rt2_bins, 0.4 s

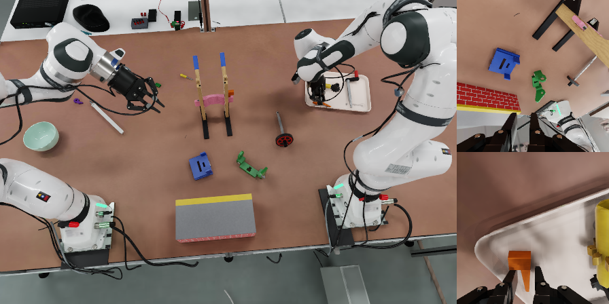R 440 -502 22, -28 -41 -87, 82 -57 0, 25. L 279 189 291, -30 -65 -69, 68 -66 32, 20. Camera -264 -18 1050, 42 -2 -91, -8 -100 -1

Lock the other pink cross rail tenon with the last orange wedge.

0 128 128 128 128 129 128 255 128 128 128 128 128 128 199
